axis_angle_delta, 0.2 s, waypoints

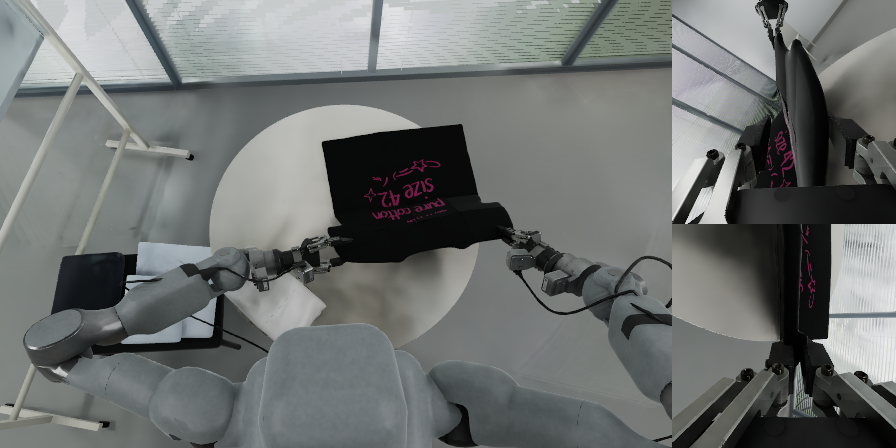R 374 -423 165, 71 34 -61, 64 4 77, 10. L 350 -46 146, 18 -97 -17, -64 1 -76, 47. Camera 49 -16 1133, 35 0 -94, -5 -100 -2

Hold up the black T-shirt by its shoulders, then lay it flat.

right position: 0.0 0.0 0.0; gripper: 0.0
left position: 0.8 0.3 0.9; rotation: -0.99 -0.03 0.15 2.9; gripper: 2.4
